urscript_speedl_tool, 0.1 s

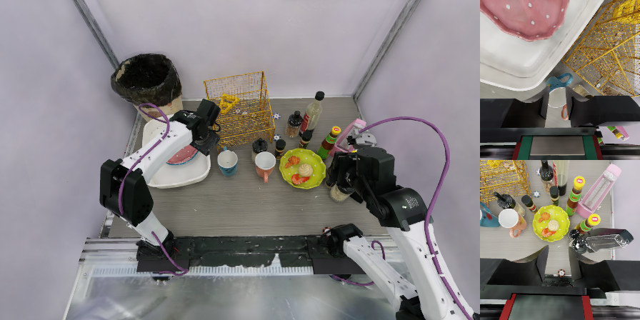R 295 613 320, -1 58 81, 100 0 1, 43. L -133 698 470, -13 89 44, 58 -29 76, 35. Camera 849, -2 86 51, 100 3 0

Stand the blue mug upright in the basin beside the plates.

speedl(in_tool([0.000, 0.000, 0.000, 0.00, 0.00, 0.00]), a=5) # right
rq_move(129) # right
speedl(in_tool([-0.061, 0.110, -0.037, 0.01, -0.09, 0.67]), a=5) # left
rq_move(151) # left
